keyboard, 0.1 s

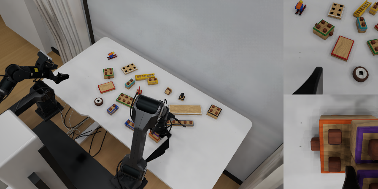R 87 1118 600, 0 100 0, 74 -1 -67, 42. L -401 881 826, 62 56 56, 71 -8 -70, 100. Camera 1182, 0 79 61, 100 0 0

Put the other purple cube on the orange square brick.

R> f2 x42
